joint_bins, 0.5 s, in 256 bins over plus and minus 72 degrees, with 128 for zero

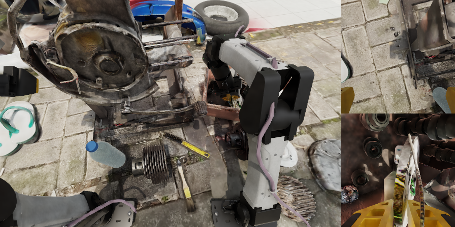R joints 9 132 118 -90 32 28, 404 -253 109, -12 -55 -83, -22 -80 56, 12. L joints 40 92 113 -90 19 37, 282 393 313, 48 -2 -88, -2 -100 2, 94. Camera 53 3 565, 51 1 -86, 0 -100 -1

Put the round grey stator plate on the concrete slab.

128 128 130 127 125 128 0 128 128 128 128 128 128 255
